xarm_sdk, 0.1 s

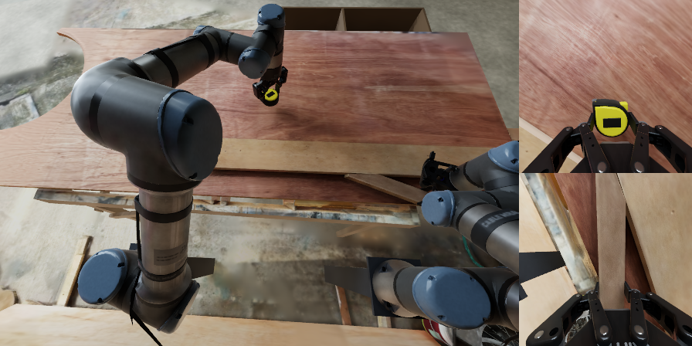R 279 -505 21, 0 0 -100, 94 -35 0, 51. L 660 25 56, 0 -1 -100, 63 -78 1, 69. Camera 50 14 765, 37 5 -93, 5 -100 -3
right.set_servo_cartesian([279.4, -505.0, 20.6, -179.8, 0.2, 69.3])
right.set_gripper_position(496)
left.set_servo_cartesian([659.7, 25.1, 56.2, 179.7, 0.2, 38.8])
left.set_gripper_position(671)

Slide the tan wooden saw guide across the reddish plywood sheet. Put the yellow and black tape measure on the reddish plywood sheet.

right.set_servo_cartesian([279.5, -505.0, 20.8, -179.8, 0.2, 69.3])
right.set_gripper_position(103)
left.set_servo_cartesian([658.6, 22.9, 54.0, 179.8, 0.2, 38.8])
left.set_gripper_position(275)
